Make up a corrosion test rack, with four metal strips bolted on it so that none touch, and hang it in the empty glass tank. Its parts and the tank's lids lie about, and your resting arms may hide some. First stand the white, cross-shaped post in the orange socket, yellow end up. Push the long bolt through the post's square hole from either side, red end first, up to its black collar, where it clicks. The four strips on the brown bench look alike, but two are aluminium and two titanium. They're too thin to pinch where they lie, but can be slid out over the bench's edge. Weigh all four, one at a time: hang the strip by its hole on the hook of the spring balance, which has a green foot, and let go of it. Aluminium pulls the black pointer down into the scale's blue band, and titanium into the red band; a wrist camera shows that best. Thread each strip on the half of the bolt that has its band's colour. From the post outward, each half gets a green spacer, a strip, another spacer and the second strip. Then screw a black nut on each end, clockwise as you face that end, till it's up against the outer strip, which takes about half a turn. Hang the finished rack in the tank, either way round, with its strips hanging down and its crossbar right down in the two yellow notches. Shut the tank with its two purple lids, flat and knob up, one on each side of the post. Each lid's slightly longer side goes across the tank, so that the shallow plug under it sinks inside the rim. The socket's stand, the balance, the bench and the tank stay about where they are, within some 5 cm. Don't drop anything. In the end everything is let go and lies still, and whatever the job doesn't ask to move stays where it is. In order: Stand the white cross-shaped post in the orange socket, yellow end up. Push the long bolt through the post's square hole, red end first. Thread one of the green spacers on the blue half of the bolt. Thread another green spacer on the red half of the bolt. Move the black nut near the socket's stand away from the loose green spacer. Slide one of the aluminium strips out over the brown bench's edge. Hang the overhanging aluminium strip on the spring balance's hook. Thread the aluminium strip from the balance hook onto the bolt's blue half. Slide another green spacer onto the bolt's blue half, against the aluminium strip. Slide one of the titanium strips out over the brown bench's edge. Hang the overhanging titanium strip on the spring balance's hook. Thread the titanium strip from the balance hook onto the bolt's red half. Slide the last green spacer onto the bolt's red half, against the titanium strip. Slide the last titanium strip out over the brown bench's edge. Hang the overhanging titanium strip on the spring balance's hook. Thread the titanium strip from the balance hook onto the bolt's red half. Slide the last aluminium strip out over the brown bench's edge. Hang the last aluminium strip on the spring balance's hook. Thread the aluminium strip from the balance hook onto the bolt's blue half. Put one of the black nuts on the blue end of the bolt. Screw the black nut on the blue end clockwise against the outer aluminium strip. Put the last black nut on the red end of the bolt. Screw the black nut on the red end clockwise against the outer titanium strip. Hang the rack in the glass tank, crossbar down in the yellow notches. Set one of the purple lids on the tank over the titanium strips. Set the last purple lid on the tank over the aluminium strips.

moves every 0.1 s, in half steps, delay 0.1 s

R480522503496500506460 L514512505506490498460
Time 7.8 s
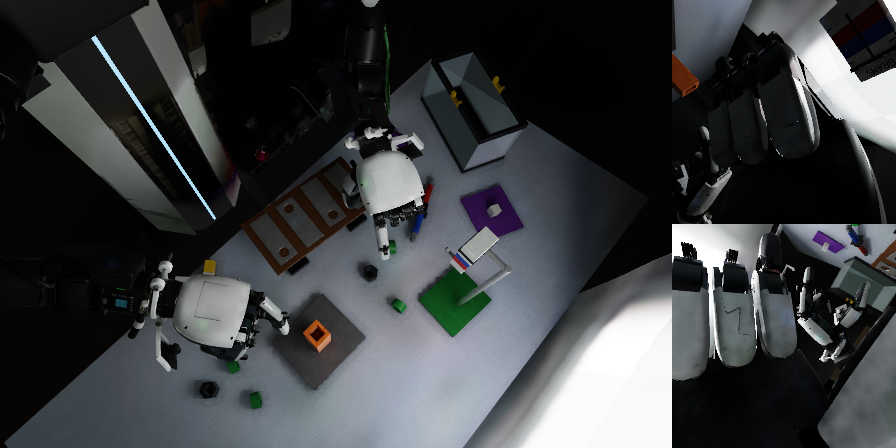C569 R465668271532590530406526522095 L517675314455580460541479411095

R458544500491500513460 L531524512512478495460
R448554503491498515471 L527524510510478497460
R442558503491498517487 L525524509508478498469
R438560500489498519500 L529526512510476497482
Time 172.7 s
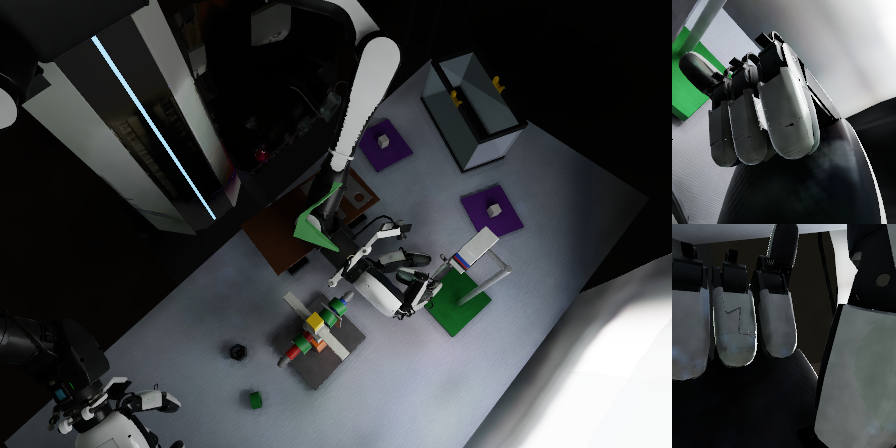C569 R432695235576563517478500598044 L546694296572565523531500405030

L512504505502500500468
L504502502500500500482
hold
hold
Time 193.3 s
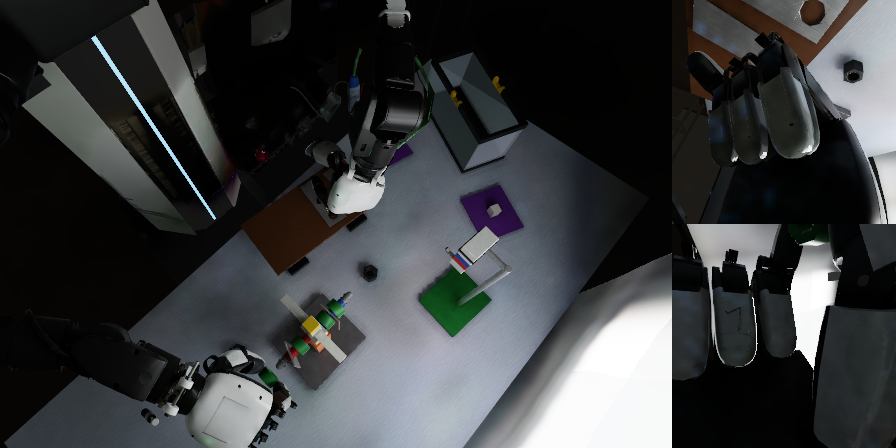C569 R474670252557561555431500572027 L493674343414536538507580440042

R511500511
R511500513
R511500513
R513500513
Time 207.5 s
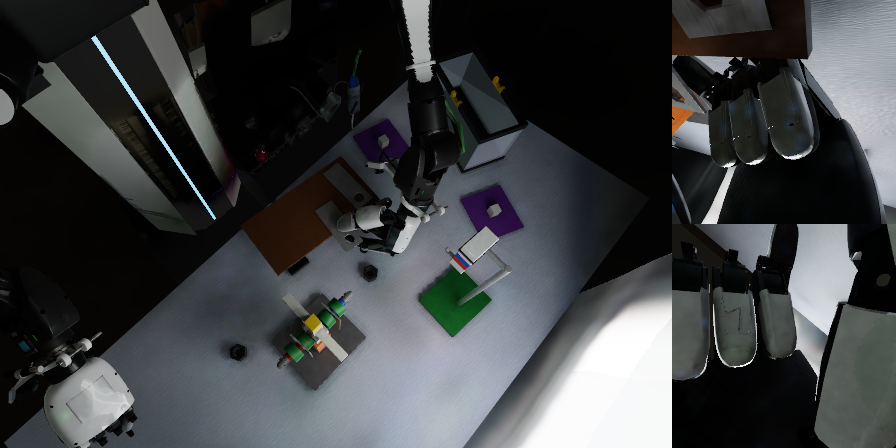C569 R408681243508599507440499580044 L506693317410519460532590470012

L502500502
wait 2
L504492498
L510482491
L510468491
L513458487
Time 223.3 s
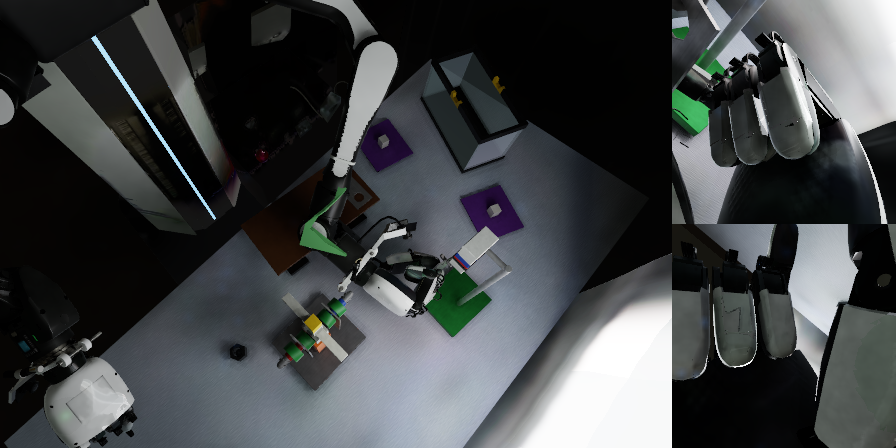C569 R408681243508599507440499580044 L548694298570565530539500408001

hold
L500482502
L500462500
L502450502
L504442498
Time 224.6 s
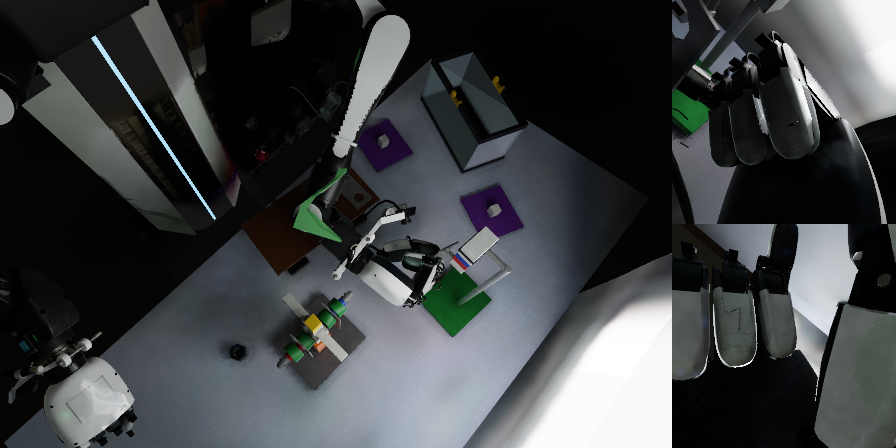C569 R408681243508599507440499580044 L546683301570565530539501408001

L493496514
L491496515
L493496514
L496496508
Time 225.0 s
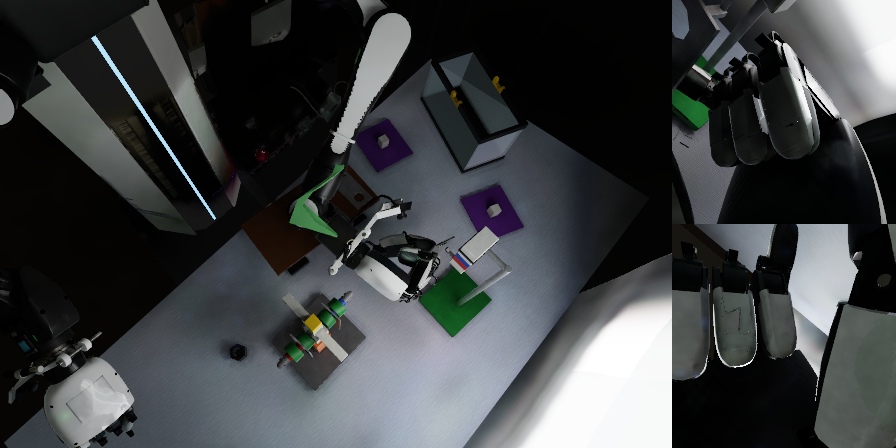C569 R408681243508599507440499580044 L544683303570565530539501408001

L500496504
L502496502
L502496502
L502496502
hold
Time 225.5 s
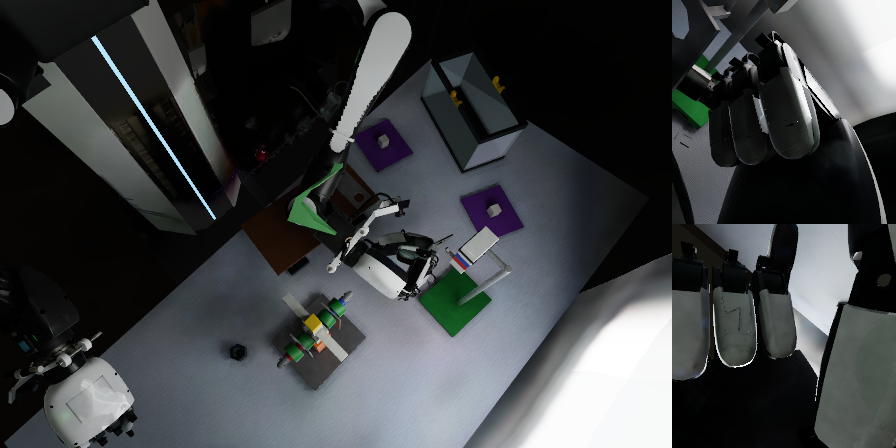C569 R408681243508599507440499580044 L544683304570565530539501408001

hold
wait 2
L490490497486494509500
L482480495475488517500
L477468489471486520500
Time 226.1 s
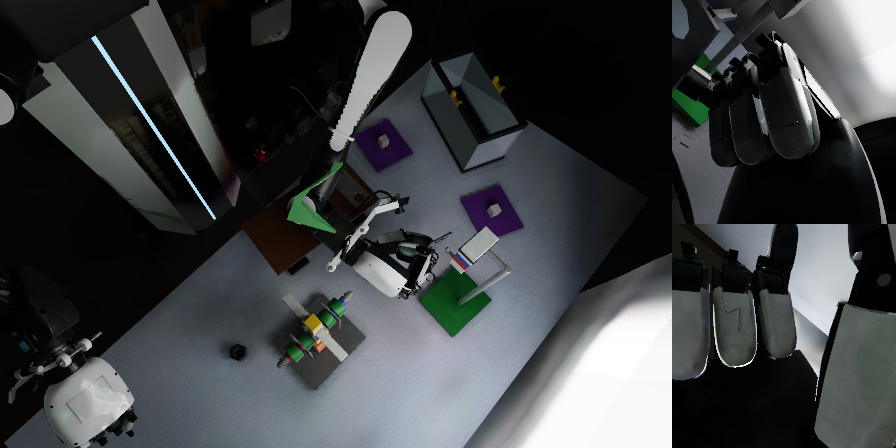C569 R408681243508599507440499580044 L542683304566569529542498409001

L475460483469486518500
L467454476467488518500
L460448468467492520500
L445434451473502516500
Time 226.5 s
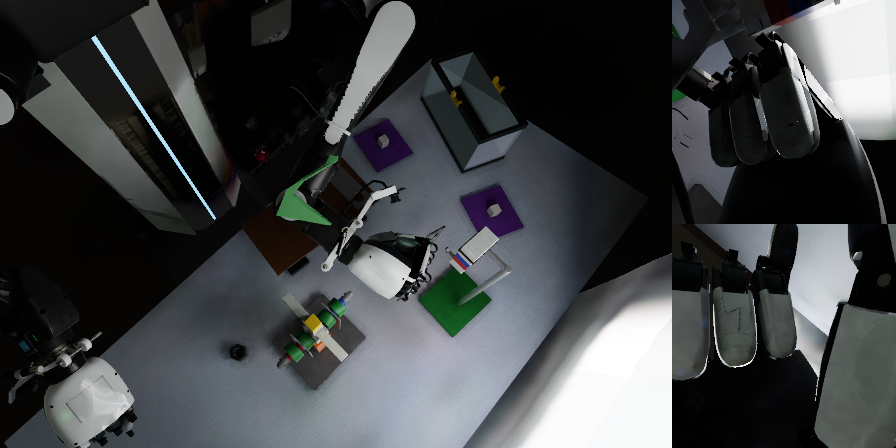C569 R408681243508599507440499580044 L537675301554583517551485416001

L436424440476510509500
L430422430484520501500
L421428422492530494500
L422438424499534490500
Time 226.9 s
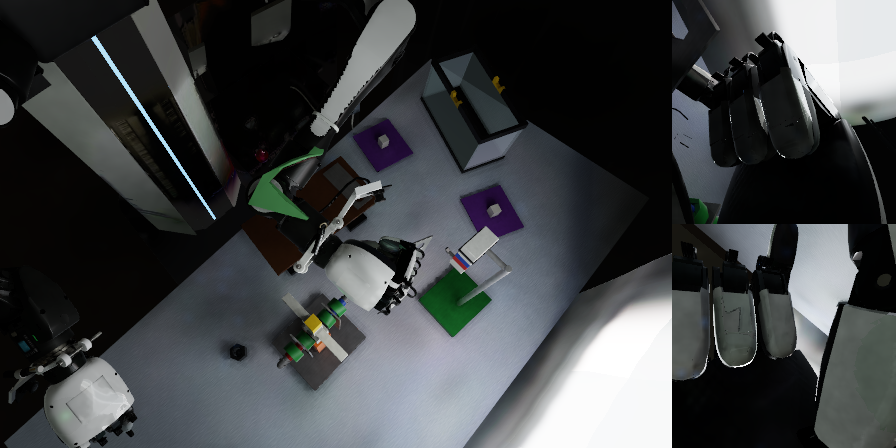C569 R408681243508599507440499580044 L525659289553585502544475414001

L426444426507534484500
L432454434509532481500
L436460440511532479500
L462476462507520488500
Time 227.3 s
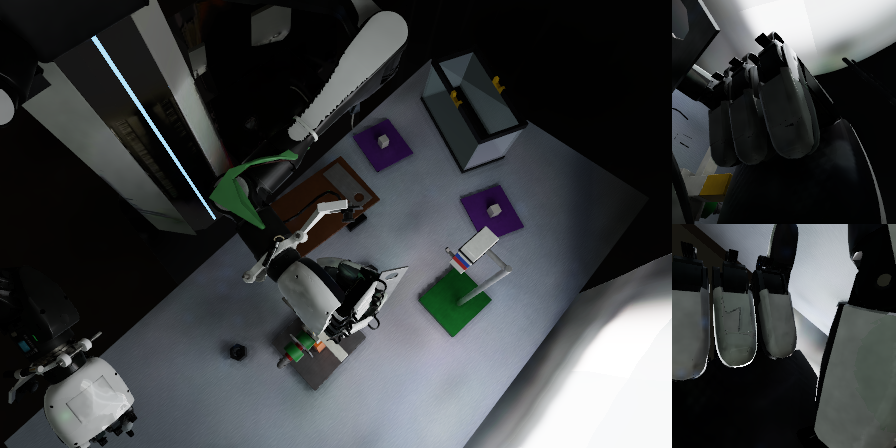C569 R408681243508599507440499580044 L513650277564577495520478405001

L464480464505518488500
L460474458511524479500
L447474449511528477500
L437476444511532479500
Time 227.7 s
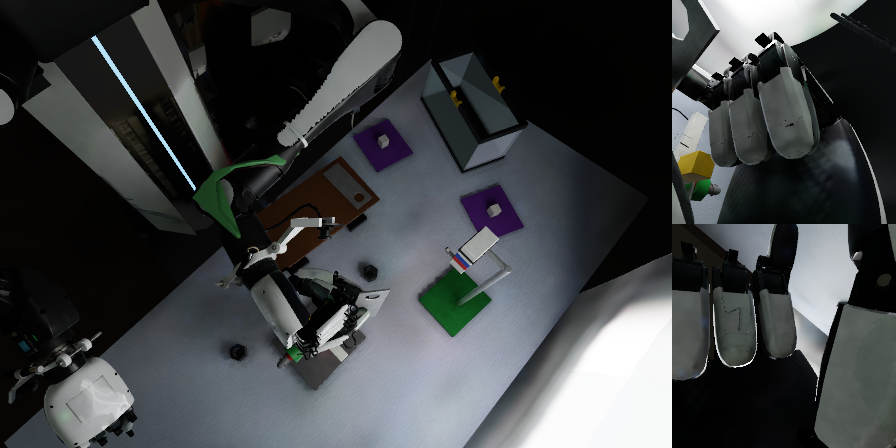C569 R408681243508599507440499580044 L508646271571570492507482402001

L433486446511532481500
L431492448509532485500
L446496461506524492500
L448510467504522500500
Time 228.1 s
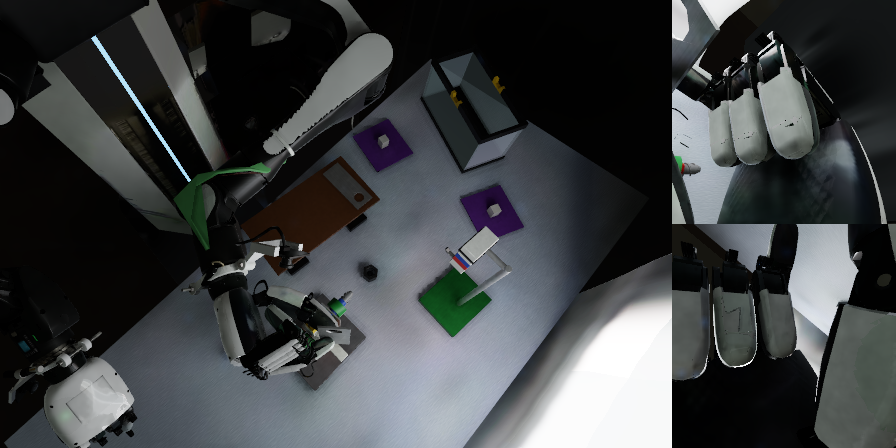C569 R408681243508599507440499580044 L495644261577561480482490402001

L444520465504524502500
L440526463506526502500
L436536468506526508500
L438544471507526512500
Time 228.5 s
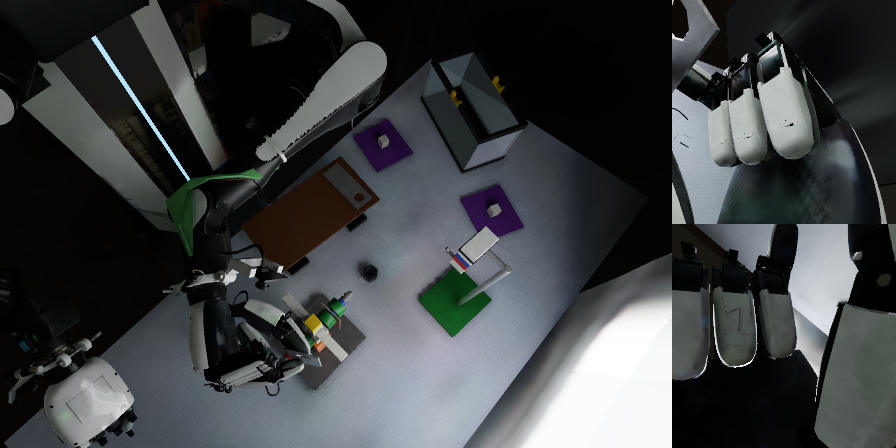C569 R408681243508599507440499580044 L486647256572563471470492405001

L444544475507524514500
L449548481507520518500
L449554485509518520500
L457548490509516518500
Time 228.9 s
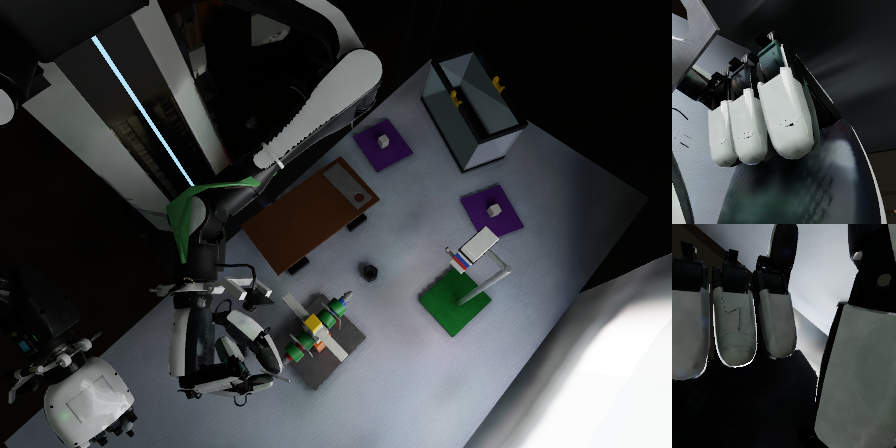C569 R408681243508599507440499580044 L475657251558573464456492411001

L462552494511514519500
L464558496515514521500
L472548498513512517500
L482546503511510515500
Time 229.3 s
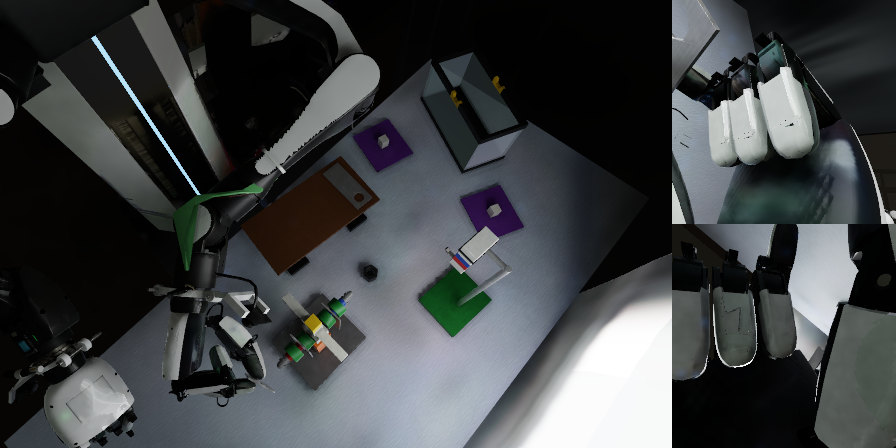C569 R408681243508599507440499580044 L468668251544583467449493414001

L492544506511510513500
L498542508511508509500
L504536508510504507500
L504522504506502506500
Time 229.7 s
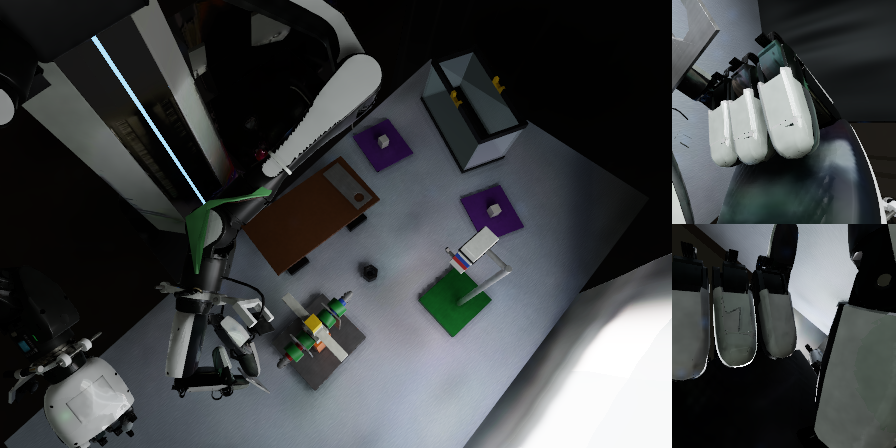C569 R408681243508599507440499580044 L466675253536588470445494417001

L506512506
L510508507502502502500
L513506509
L511506509
